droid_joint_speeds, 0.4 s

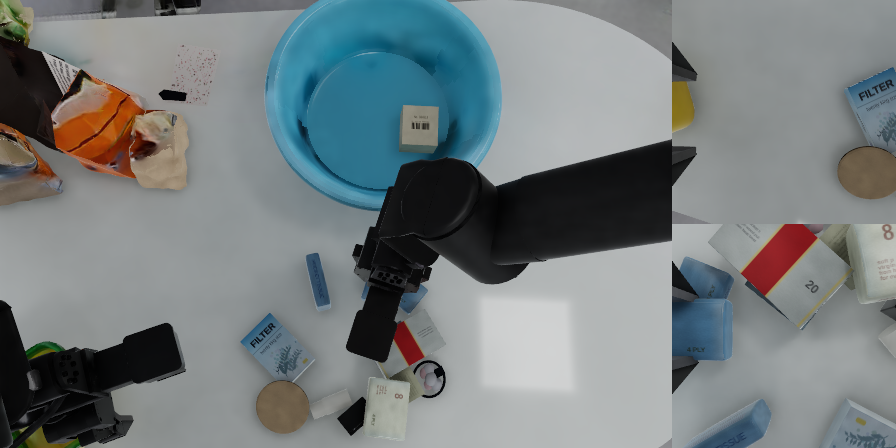R joints -91 -18 132 -103 4 13 46, 339 -41 40, 1 1 -100, 26 97 1, 40. L joints 11 76 -16 -157 46 89 -10, 159 277 117, -1 -5 -100, -92 -39 2, 49. Camera 156 17 848, 30 2 -95, 5 -100 0

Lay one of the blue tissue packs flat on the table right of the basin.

[-0.22, -0.31, 0.03, -0.39, 0.02, 0.08, 0.05, 0.68, -1.61, -0.29, -1.39, 0.55, 1.92, 0.01, 1.79, 0.53]
